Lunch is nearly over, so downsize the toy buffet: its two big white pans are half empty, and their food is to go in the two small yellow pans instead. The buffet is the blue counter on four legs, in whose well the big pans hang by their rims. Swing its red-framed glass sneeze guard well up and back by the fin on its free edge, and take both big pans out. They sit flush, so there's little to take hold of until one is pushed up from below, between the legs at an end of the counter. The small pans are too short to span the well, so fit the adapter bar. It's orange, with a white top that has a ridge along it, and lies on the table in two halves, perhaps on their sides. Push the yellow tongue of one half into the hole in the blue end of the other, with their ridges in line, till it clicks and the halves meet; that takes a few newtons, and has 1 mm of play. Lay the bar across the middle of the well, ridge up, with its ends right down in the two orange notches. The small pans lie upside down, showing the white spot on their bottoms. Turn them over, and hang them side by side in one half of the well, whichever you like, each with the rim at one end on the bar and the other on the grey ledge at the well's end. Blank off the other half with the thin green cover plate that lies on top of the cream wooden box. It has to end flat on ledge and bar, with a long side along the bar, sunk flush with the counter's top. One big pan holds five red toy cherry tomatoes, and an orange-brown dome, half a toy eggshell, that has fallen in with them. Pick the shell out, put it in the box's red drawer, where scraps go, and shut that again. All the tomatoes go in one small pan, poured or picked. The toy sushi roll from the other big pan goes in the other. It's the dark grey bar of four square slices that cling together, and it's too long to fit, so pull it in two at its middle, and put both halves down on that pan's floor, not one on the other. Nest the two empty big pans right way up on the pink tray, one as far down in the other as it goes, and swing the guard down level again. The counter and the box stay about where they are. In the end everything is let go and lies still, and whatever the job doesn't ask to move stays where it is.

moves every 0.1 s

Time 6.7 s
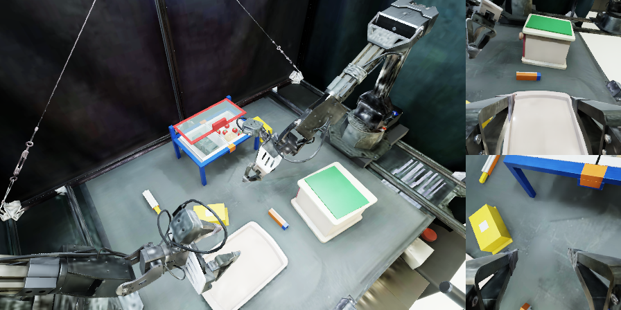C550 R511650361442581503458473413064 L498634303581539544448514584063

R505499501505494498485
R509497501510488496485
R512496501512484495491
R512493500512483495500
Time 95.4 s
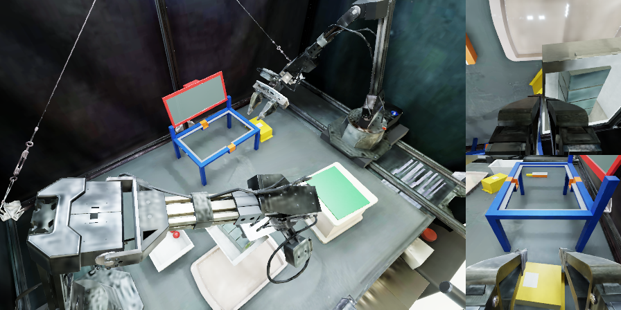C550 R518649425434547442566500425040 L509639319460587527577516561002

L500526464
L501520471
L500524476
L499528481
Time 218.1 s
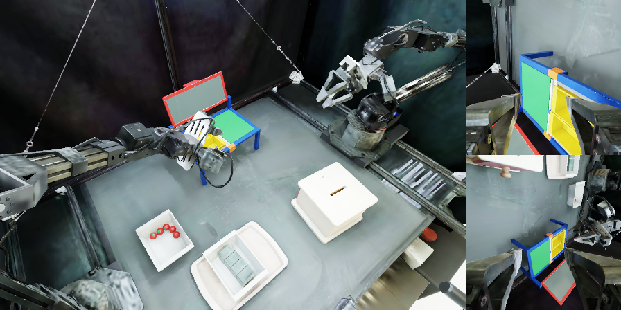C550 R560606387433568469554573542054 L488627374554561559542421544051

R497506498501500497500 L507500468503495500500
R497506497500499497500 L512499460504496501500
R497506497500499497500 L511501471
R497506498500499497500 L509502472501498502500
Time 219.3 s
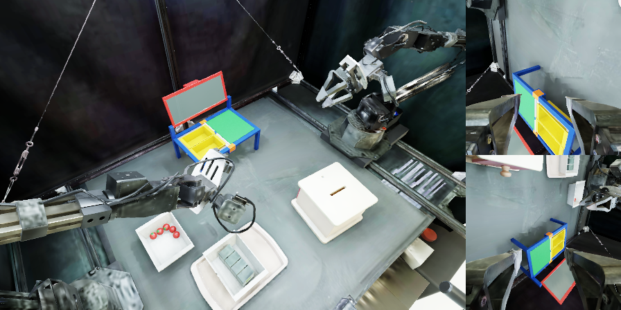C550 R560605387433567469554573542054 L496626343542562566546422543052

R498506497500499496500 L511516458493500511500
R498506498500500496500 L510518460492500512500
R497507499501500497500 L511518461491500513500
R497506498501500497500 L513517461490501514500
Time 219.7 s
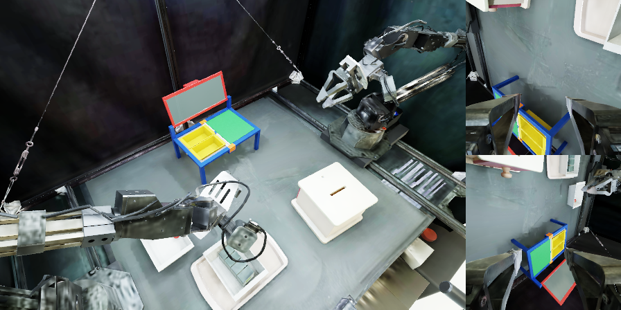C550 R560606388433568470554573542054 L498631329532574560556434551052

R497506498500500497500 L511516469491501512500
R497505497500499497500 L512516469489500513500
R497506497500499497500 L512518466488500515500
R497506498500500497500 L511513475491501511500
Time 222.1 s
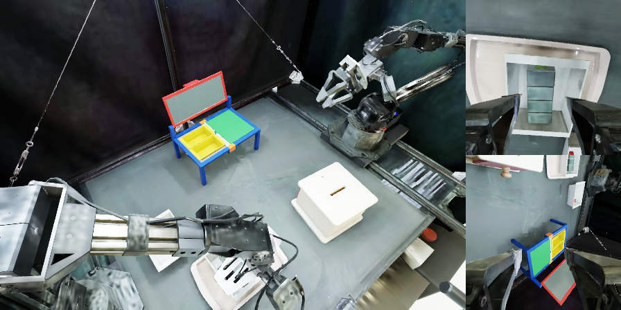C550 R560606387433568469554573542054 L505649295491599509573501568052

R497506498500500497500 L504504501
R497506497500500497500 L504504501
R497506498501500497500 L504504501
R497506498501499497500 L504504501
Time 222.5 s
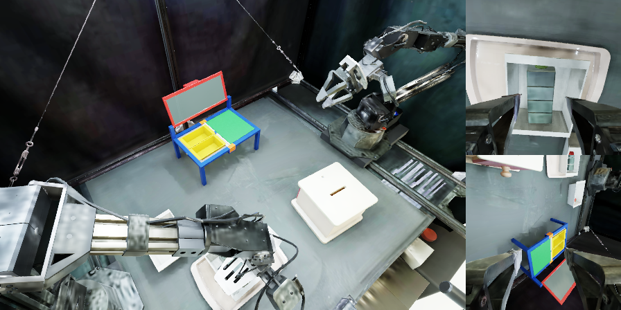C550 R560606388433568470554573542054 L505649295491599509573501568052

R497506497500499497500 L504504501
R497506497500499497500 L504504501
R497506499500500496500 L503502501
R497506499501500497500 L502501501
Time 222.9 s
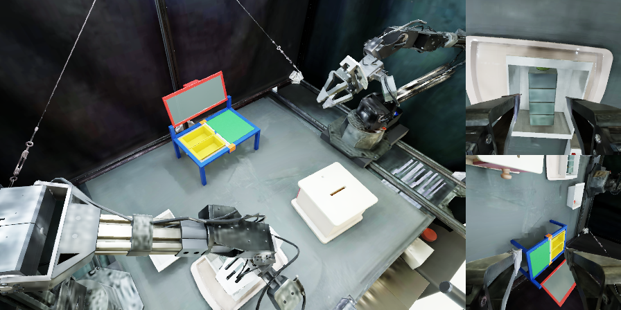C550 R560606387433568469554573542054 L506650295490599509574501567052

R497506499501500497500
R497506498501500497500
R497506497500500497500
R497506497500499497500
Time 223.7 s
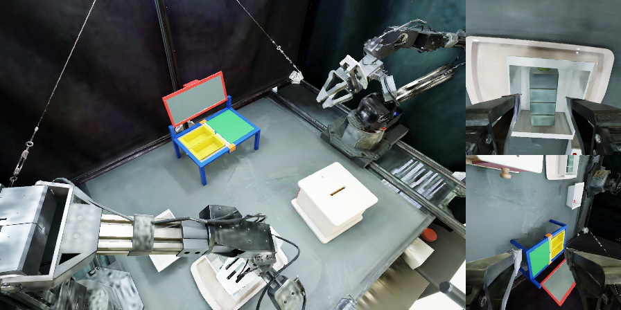C550 R560605387433567469554573542054 L506650295490599510574501567052

R498507499501500496500
R497507498501500496500
R497506498501500497500
R497506497500499497500
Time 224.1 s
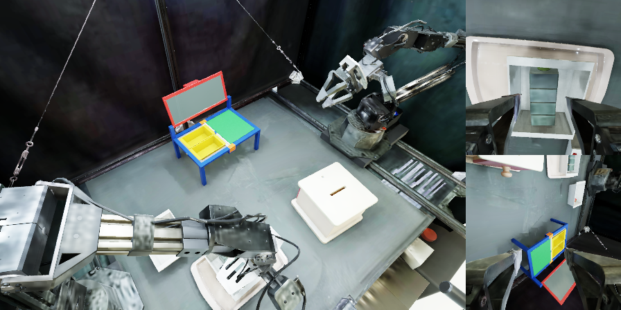C550 R560606387433568469554573542054 L506650295490599510574501567052

R497506497500499497500
R497506498500500497500
R497506499501500497500
R497506498501500497500
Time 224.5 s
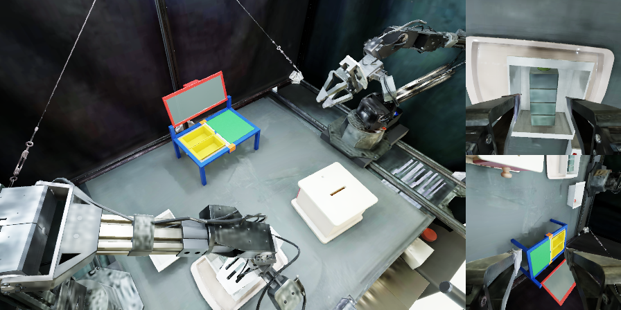C550 R560606388433568469554573542054 L506650295490599510574501567052

R497506498500500497500
R497506497500499497500
R497506498500499497500
R497506499501500497500
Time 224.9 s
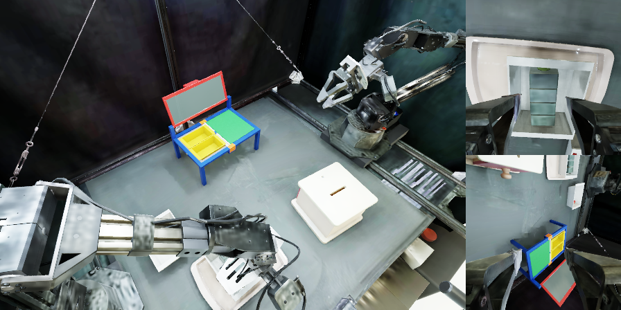C550 R560605387433568469554573542054 L506650295490599510574501567052

R497506499501501496500
R497507498501500496500
R497506497500499497500
R497505497500499497500
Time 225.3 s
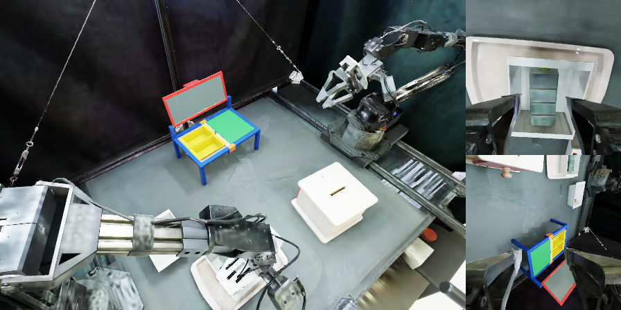C550 R560606387433568469554573542054 L506650295490599510574501567052

R497506498500499497500
R497506498501500497500
R497506499501500497500
R497506498501500497500
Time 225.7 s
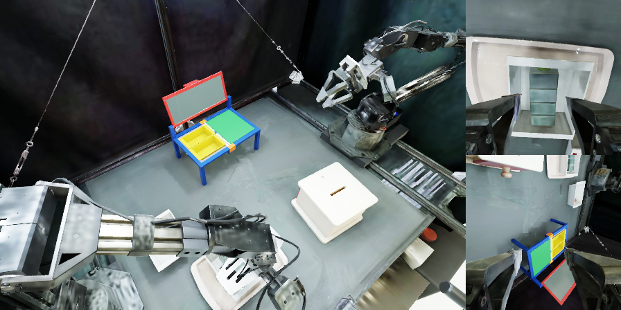C550 R560606388433568470555573542054 L506650295490599510574501567052

R497506498501499497500
R497506497500499497500
R497506497500499497500
R497506498500500497500
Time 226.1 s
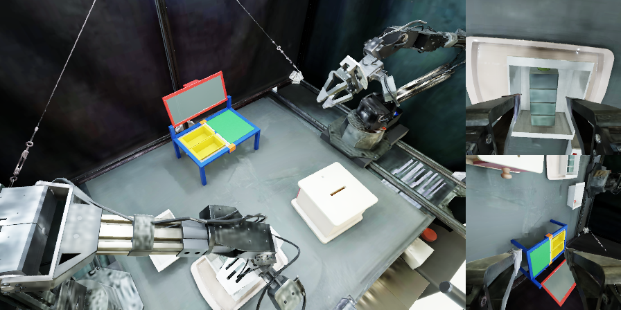C550 R560606387433568469554573542054 L506650295490599510574501567052

R497506499501500497500
R497506499501500497500
R497506498500500496500
R497506498500500497500
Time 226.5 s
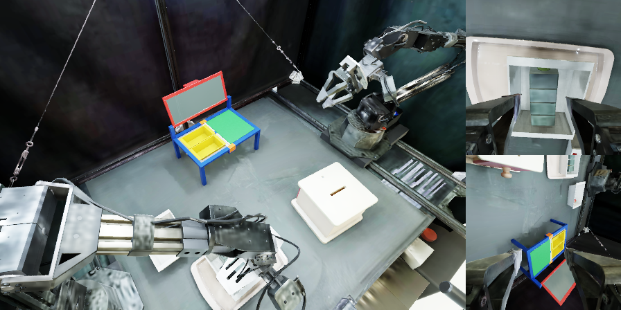C550 R560606387433568469554573542054 L506650295490599510574501567052

R497506498500500497500
R497506498500500497500
R497506498500500497500
R487509487501500497500 L499507500
R478513476501500497500 L499514501
R474516468502497497500 L497519501
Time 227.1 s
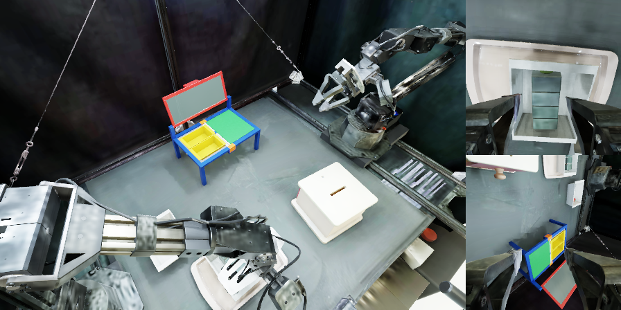C550 R557607383433568469556573540054 L507652295492599510575500567052

R472515467502497498500 L495521501
R469514468 L494522501
R470513467 L493522502
R470513465502498499500 L494515502
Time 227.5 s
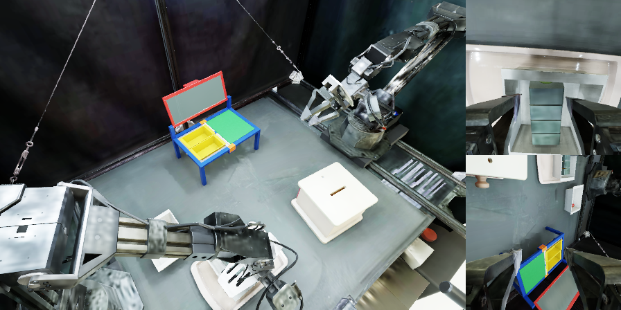C550 R548611373434569470556572541054 L507659295492599510575500566052

R470513465 L494508502
R471513465 L494504501
R472513465 L495503502
R472512465 L494503502
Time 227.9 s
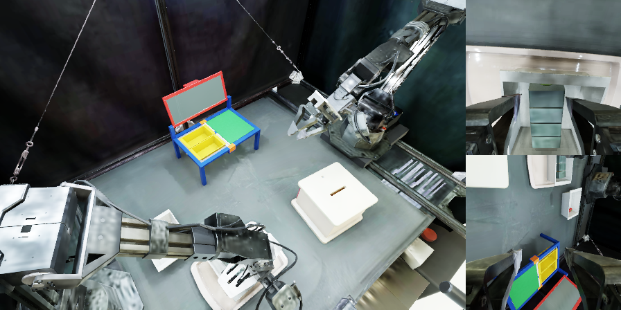C550 R538615363434569470557571541054 L507659295492599510575500566052

R474512466 L494503502
R482509475 L494503501
R485507478 L494503501
R485506480 L494503501
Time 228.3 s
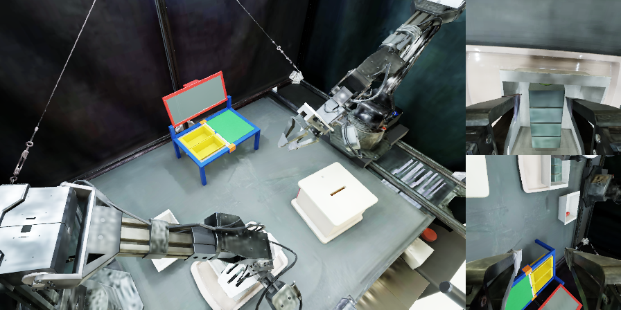C550 R532617356435569470557571542054 L507659295492599510575500566052

R486506480 L494503501
R488506482 L495503501
R491505484 L496502501
R492505485 L497502501
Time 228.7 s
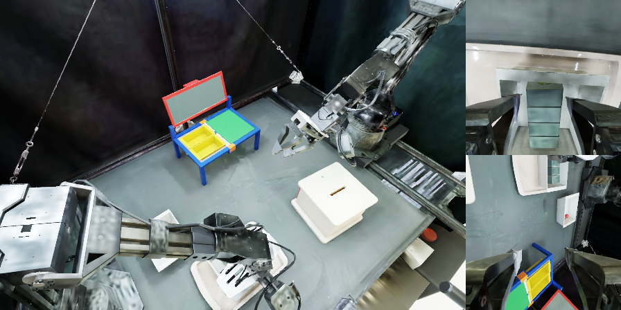C550 R529619352435570470557571542054 L506660296491599510575500566052

R493504486 L498501501
R493504487 L498501501
R494504487 L498501501
R494503488 L499501501
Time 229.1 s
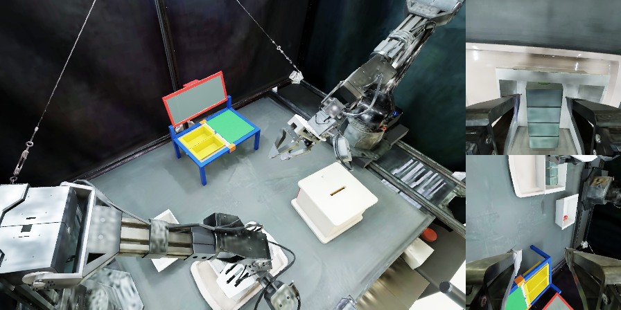C550 R527619350435570470557571542054 L506660296491599510575500566052

R496503490 L499501501
R498503492 L498501501
R499502493 L498501501
R499501493 L498501501
R499502493 L499501501
R499502493
R499502493 L498501501
R499502493 L498501501
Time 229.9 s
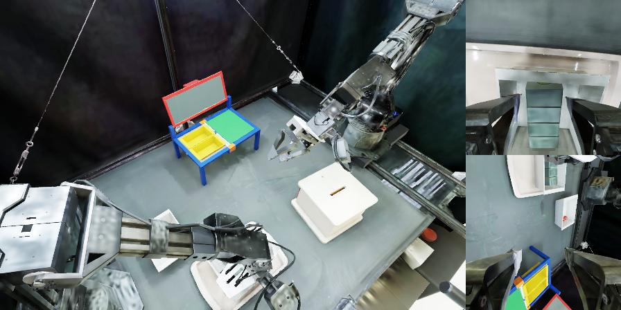C550 R526620349435570470557571542054 L506660296491599510575500566052

R499502493
R499501495
R500501497
hold
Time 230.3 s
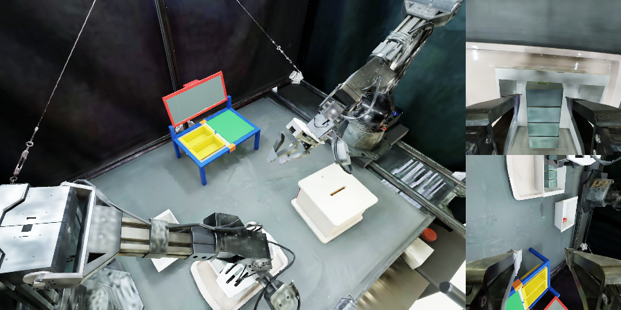C550 R526620348435570470556571543054 L506660296491599510575500567052

hold
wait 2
L500500500500500500460
L500500500500499500460
L500500500500500500462
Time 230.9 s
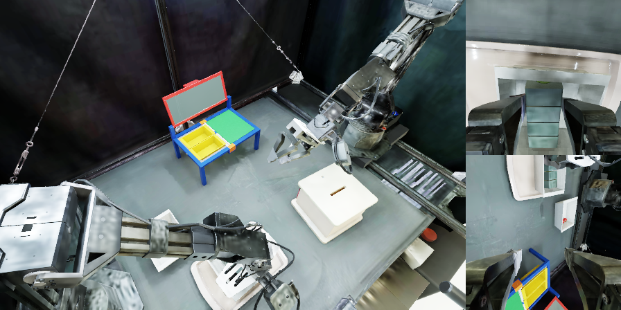C550 R526620347435570470556571543054 L505660296491599510574500567037

L500500500500500500464
L500483500500500500464
L501466500500500500464
L503451500
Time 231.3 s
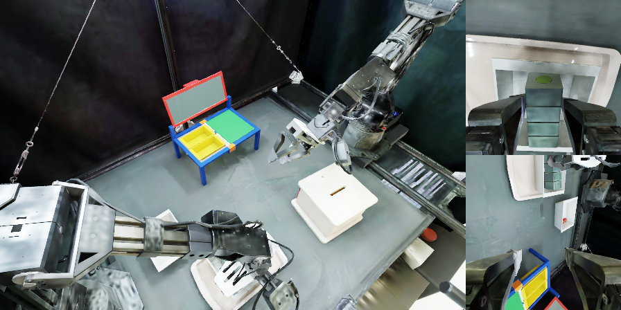C550 R526620347435570470556571543054 L504655296488599509574503568037

L507444501500501497490
L511456513505502491490
L517469526510503485490
L520477535513503482490
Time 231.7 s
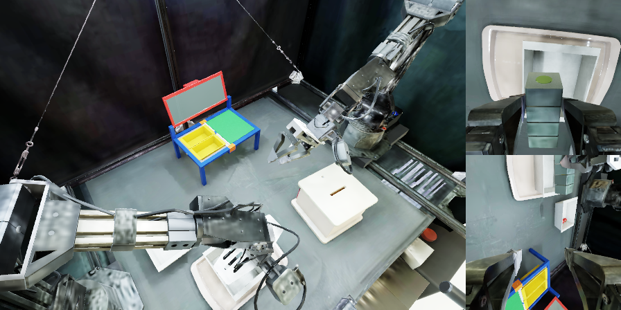C550 R526620347435570470556571543054 L507643301498599516574491566037

L518480536514503482490
L517481536514503482490
L517482536514503482490
L517481536514503481490
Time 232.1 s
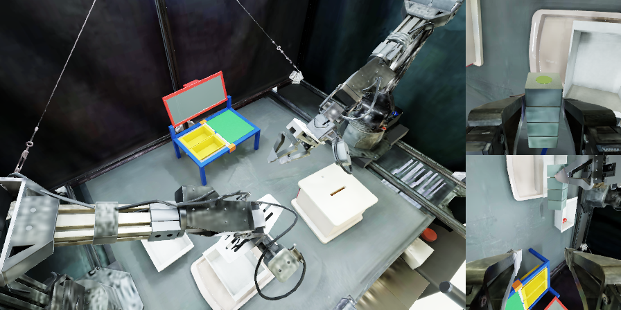C550 R526620347435570470556571543054 L512638313518593532572466560037

L517481536514503481490
L512485523509502487490
L511486520508502489490
L511486519508502489490
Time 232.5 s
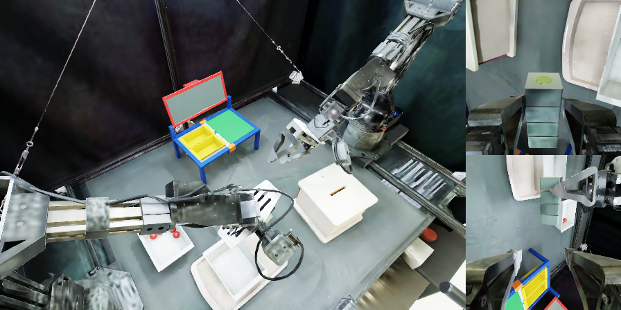C550 R526620347435570470556571543054 L516635322532585542567449554037

L511485521509502488490
L507488515506502491490
L507489512505502493490
L507489511505501493490
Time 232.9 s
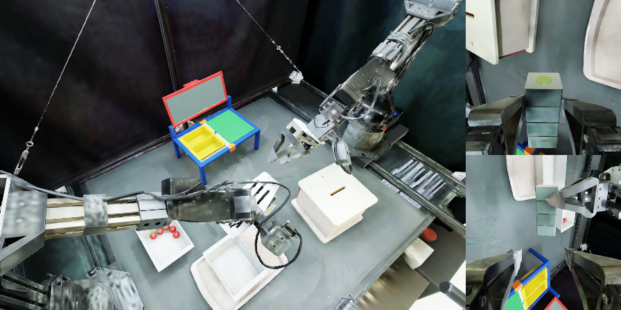C550 R526620347435570470556571543054 L518633328540579547563439549037

L507490510505501493490
L506491509504501494490
L505490509504501494490
L505491509504501495490
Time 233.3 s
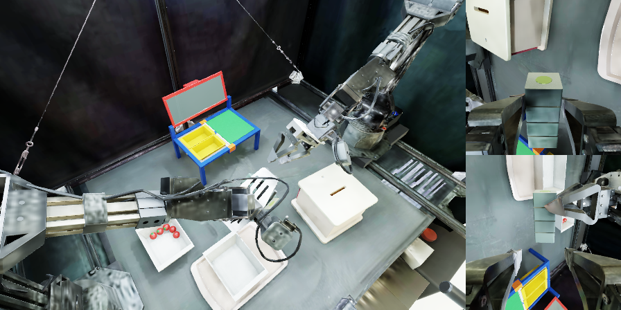C550 R526620347435570470556571543054 L519631331544574550560434545037

L506491508504501495490
L505492507503501495490
L504495504502501497490
L502497502
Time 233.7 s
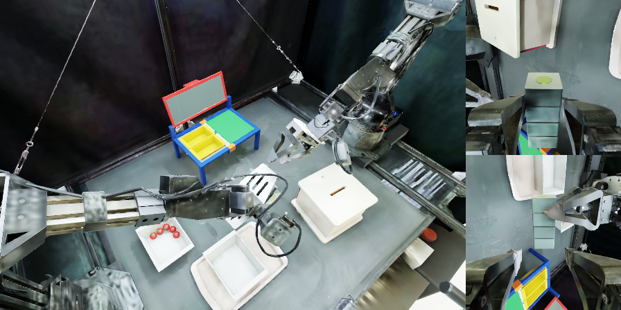C550 R526620347435570470556571543054 L520630333547571552558430542037

L502497500
L502497500
L502497500
L502497500
L502497500
L502497500
L502497500
L502497500
L502497500
L502497500
L501497500
L501497500
L501498500
L501498500
L501498500
L501497500
L501498500
L501498500
L501497500
L501498500
L501498500
L501497500
L501497500
R492508497 L501498500
R486515494 L501498500
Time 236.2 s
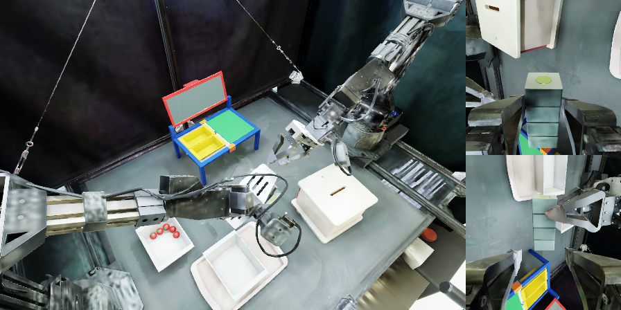C550 R525621346436570469556571543054 L520630333548571552557430542037

R483517494499500501500 L501498500
R484514496 L501497500
R485511498 L501498500
R488508499 L501498500
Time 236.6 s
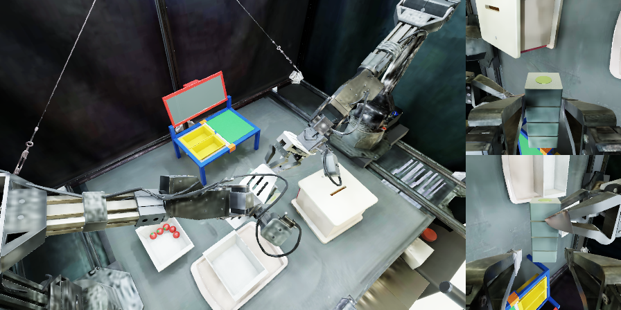C550 R521627344435570469555571543054 L520630333548571552557430542037

R491505501 L501498500
R492504501 L501498500
R492504501 L501498500
R491505501 L501498500
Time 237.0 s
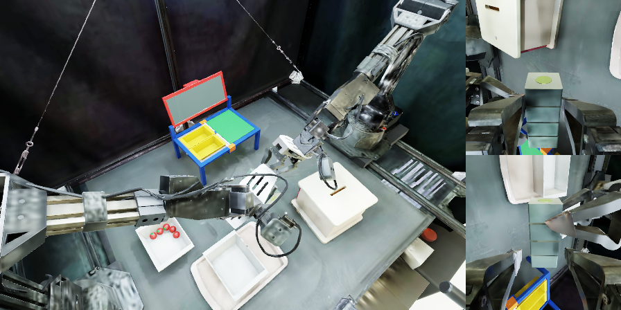C550 R519629343435569469555571544054 L520630333548571552557430542037

R491505501 L501498500
R492504500 L501498500
R494503502
R496501503
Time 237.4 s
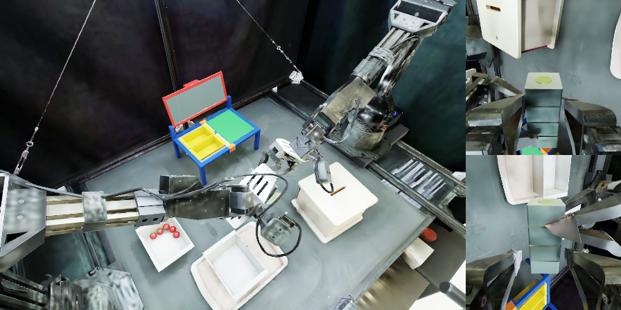C550 R517630342435569469555571544054 L521629333548570552557430542037

R497499503
R497499504
R497499503
R497499503
R497499503
R498499503
R498499503
R498499503
R498499503
R498499503
R498499503
R499499502
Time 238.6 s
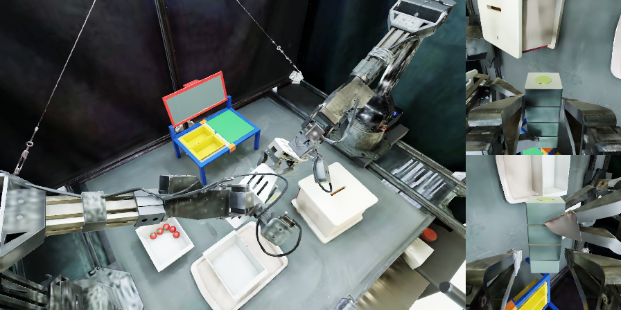C550 R517630343435569469556571543054 L521629333548570552557430542037

hold
hold
hold
R500499501500500501460
R500500501500500500460
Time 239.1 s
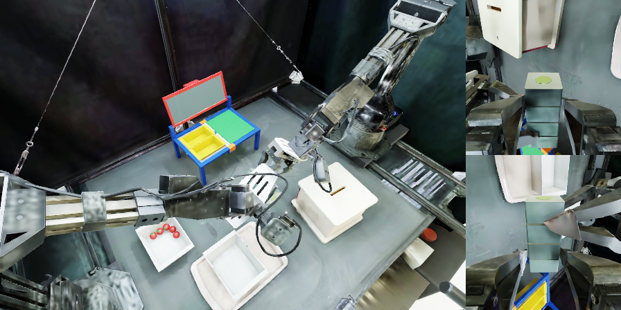C550 R516630343435569469555572543039 L521629333548570552557430542037

R500500501500501500460
R500501501500501500464
R497501506500501500464 L501501498
R495500509500500500464 L504499496
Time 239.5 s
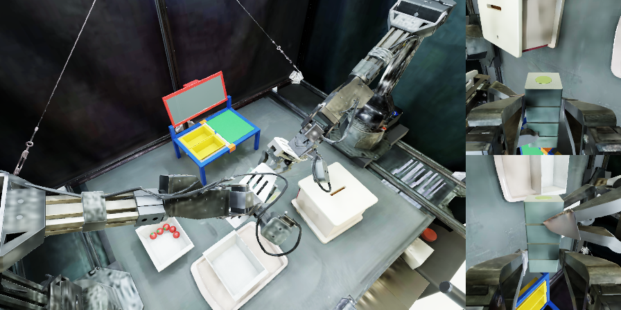C550 R516630343434569469555572543037 L520629333548570553557430542037

R494500511 L504501494
R495501510 L505500494
R494501511 L507501492
R494502513 L508500490
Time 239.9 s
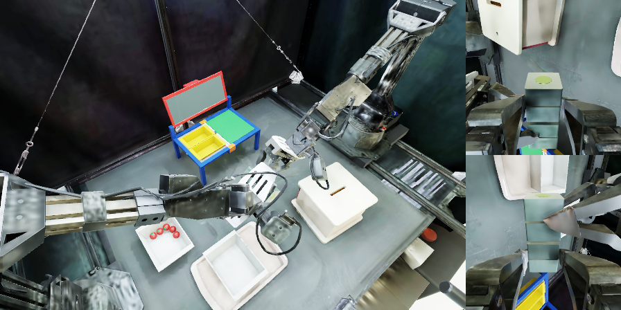C550 R515630344435569468554572543037 L520629333547570553556429543037

R493501514 L509500489
R494502513 L506502491
R497502507 L503503496
R499502504 L501503498
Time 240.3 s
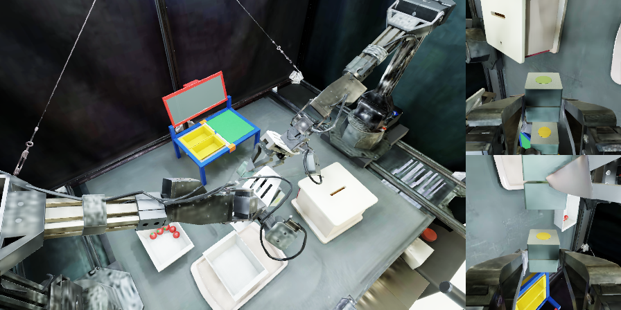C550 R512630348434569469555572542037 L522628331549570553556429542037

R501502503 L501504498
R501501501 L500504499
R501502502 L501503499
R501502502 L500504499
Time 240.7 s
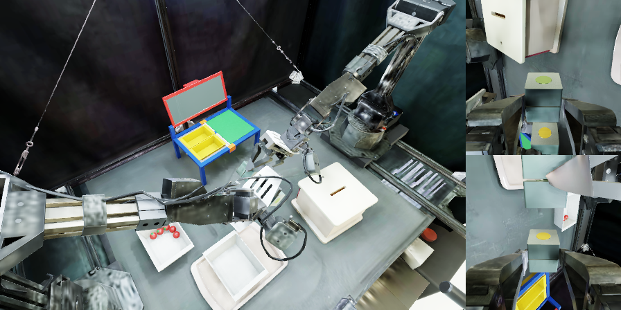C550 R512630348434569469555572542037 L522628331549570553556429542037

R501502502 L500504499
R502502501 L501504499
R502502501 L500504499
R502502501 L501504499
R502502501 L500504499
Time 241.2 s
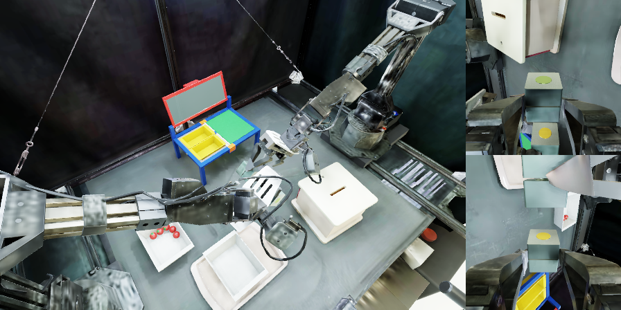C550 R512630348434569469555572542037 L522628331549570553556429542037

R502502501 L500504499
R502502501 L500504499
R502502501 L501504499
R502502501 L500504499
R502502501 L500504499
R501502501 L500504499
L500504499
L500504499
L500503499
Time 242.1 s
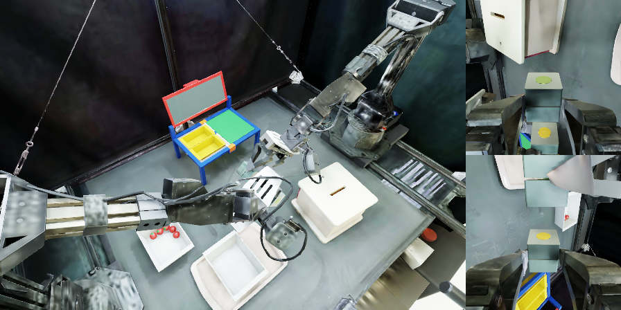C550 R512630348434569469555572542037 L523629331548570553557429542037

L501503499
hold
hold
hold
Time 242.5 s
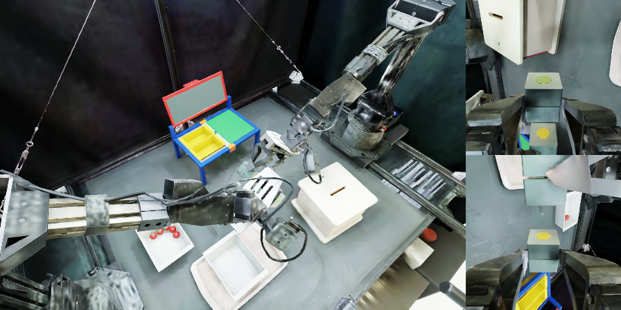C550 R512630348434569469555572542037 L523629331548570553557430542037

hold
R504499515505500497490 L491499511499499503490
R508498530509500494490 L482498521497498507490
R511496538510502492490 L476498529496496509490
R511495540510503491490 L472497534496494509490
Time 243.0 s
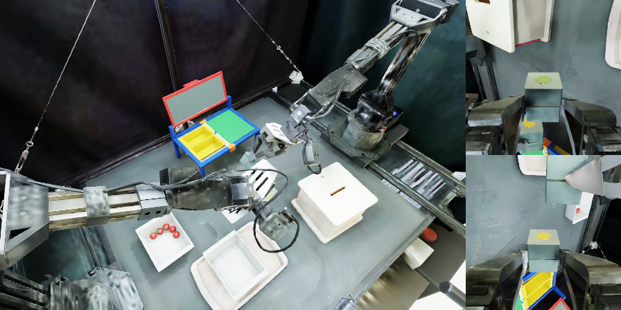C550 R514629358439576477559563550037 L517629336541576551563436544037

R513497540512502491490 L472496534496495509490
R512496540512501491490 L472498533495496510490
R511495540512501491490 L471498533495496510490
R511494541512501491490 L471499533495495510490
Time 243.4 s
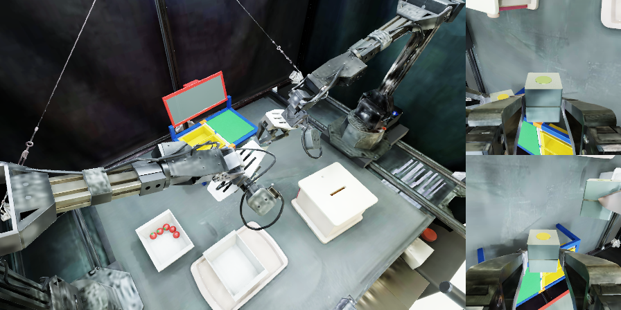C550 R519629373448585490566548558037 L508628347529583548569447549037

R510493540512501492490 L471498533495495510490
R509492539512501493490 L471498533496496511490
R509492540512501493490 L470498533496497511490
R508492540513501492490 L471499533496497511490
